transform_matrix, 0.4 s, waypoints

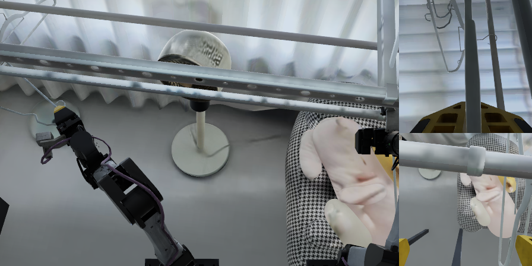R 274 -277 318, 48 0 -88, 1 -100 1, 94. L 418 581 199, 81 58 3, -2 -2 100, 6. Camera -248 179 1445, 43 0 -90, 1 -100 0
right matrix: 0.878 0.008 0.478 0.274 0.012 -1.000 -0.005 -0.277 0.478 0.010 -0.878 0.318; gripper: 0.094
left matrix: -0.582 -0.015 0.813 0.418 0.813 -0.023 0.582 0.581 0.010 1.000 0.026 0.199; gripper: 0.006

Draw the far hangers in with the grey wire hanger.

left matrix: -0.571 -0.061 0.819 0.424 0.821 -0.059 0.568 0.584 0.014 0.996 0.084 0.219; gripper: 0.000
